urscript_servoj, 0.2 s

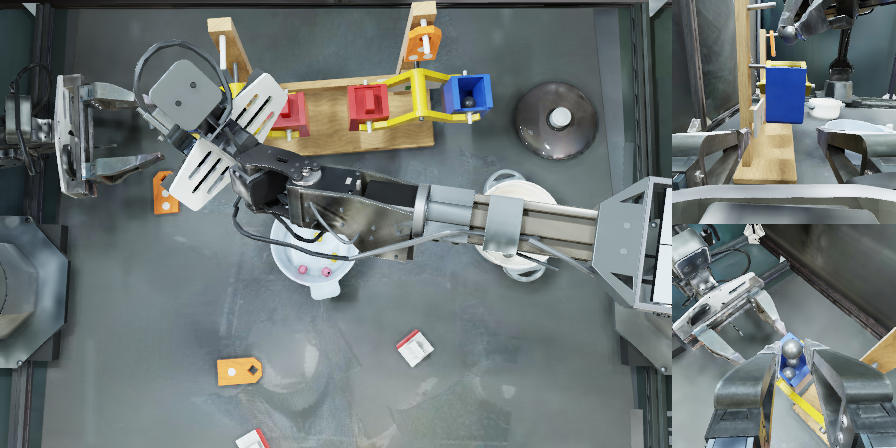R joints -10 30 -20 -49 32 60, 199 172 214, 53 68 -51, 79 -61 0, 17. L joints 84 24 65 78 -93 -2, 201 231 114, 10 -99 5, -100 -9 3, 59. Camera -2 -9 857, 12 1 -99, 1 -100 -1
servoj([-0.1817, 0.5250, -0.3466, -0.8609, 0.5629, 1.0498]) # right
rq_move(182) # right
servoj([1.4660, 0.4172, 1.1380, 1.3649, -1.6207, -0.0426]) # left
rq_move(2) # left

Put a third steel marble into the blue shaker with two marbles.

servoj([-0.1834, 0.5311, -0.3308, -0.8919, 0.5437, 1.0809]) # right
rq_move(255) # right
rq_move(1) # left
